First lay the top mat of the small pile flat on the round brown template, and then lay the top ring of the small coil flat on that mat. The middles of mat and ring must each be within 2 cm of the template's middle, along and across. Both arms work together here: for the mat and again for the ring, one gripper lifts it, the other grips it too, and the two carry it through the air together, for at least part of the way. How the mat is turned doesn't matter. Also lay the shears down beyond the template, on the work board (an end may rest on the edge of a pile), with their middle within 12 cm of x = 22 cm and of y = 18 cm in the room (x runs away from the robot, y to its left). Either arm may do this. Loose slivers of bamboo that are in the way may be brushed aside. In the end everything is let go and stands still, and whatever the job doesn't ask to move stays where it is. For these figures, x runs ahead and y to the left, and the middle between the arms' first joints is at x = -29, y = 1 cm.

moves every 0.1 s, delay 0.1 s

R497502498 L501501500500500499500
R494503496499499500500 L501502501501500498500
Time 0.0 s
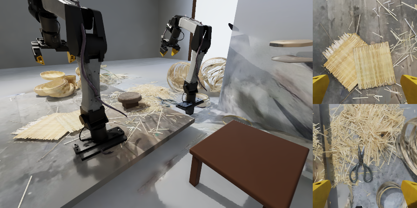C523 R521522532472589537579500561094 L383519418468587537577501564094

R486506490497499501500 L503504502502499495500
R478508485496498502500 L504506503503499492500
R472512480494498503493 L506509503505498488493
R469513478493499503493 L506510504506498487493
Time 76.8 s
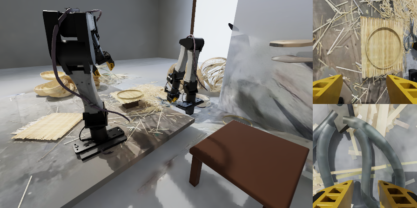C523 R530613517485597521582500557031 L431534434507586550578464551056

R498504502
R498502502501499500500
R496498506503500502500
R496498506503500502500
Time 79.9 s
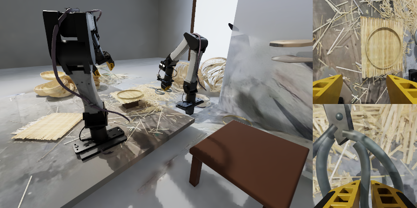C523 R515589525484597518575500566012 L431534434507586550578464551056

R449480527505496504490
R449480526505496504490
R448480525505495504490
R448480525505495504490
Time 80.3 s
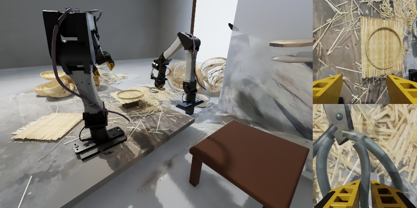C523 R502588530483597517571500571012 L431534434507586550578464551056

R448480525505495504490
R447480525505495504490
R447480524505494504490
R447480522505494505490
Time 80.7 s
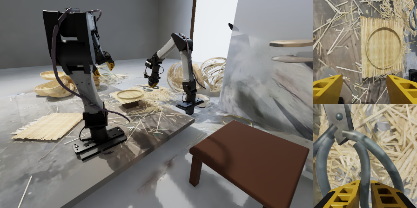C523 R489586535482597516566500575012 L431534434507586550578464551056

R447480521505494505490
R447481515505493505490
R447482509505492505490
R448484498504492504490
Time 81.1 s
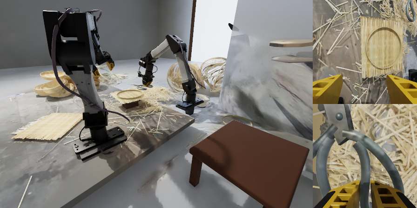C523 R476585539480597515561500579012 L431534434507586550578464551056

R449486491504492504490
R450487485504493505490
R450487483504494505490
R451487482504495505490
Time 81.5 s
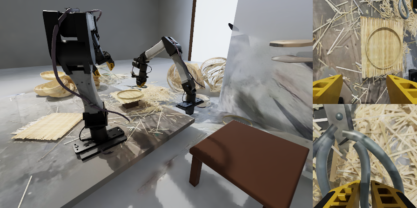C523 R463585534479597513553500585012 L431534434507586550578464551056

R450487483504495505490
R451487482503496505490
R451487482503496505490
R451487481503496506490
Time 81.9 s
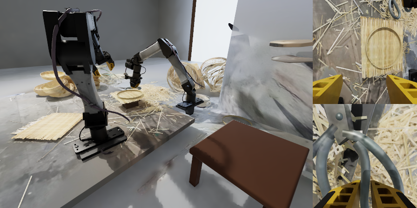C523 R452586526479597511546500589012 L431534434507586550578464551056

R450486481503496506490
R451486480503496506490
R450486479503496506490
R451487479503496506490
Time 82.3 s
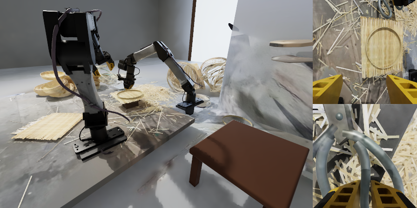C523 R440586518478597509540501592012 L431534434507586550578464551056

R450487478503495506490
R452488478503495507490
R454489479503496507490
R466488486503498506490
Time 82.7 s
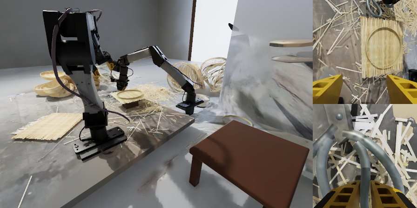C523 R428587510477597507533500594012 L431534434507586550578464551056

R471494490502499506490
R475498494502500506490
R477499496502500506490
R481500495502500506490
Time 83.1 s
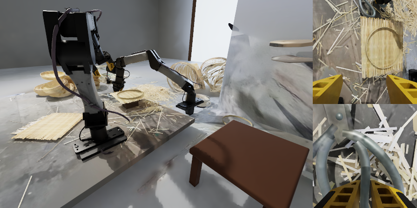C523 R423590507477597507530501595012 L431534434507586550578464551056

R482498495503500507490
R483497496503500507490
R490501495502501504490
R492502496501501503490
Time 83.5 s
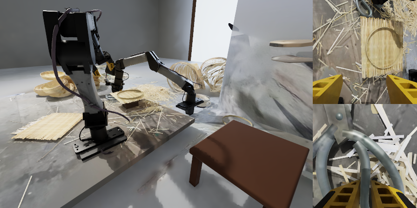C523 R420593507474596507530500596012 L431534434507586550578464551056

R491498496501501503490
R491499496501501503490
R491502496501501503490
R492504496501501503490
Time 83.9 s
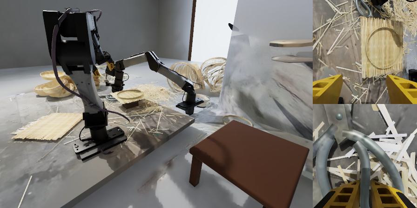C523 R420594507474596508530500595012 L431534434507586550578464551056

R493503496
R495503495
R495503495
R495503495
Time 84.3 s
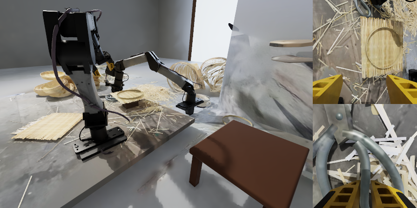C523 R419594507473596508530500595012 L431534434507586550578464551056

R495502495
R495503495
R496502495
R497503495
R499503497
R500503498
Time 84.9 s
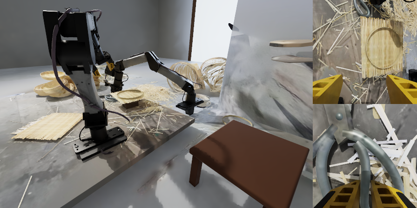C523 R418594507472595509531500595012 L431534434507586550578464551056

R500503499
R501503499
R501503499
R501503499
R501503499
R501502500
R501502499
R501502499
R501502499
R501502500
R501502500
R501502500
R501502500500500500517
R501501500500500500518
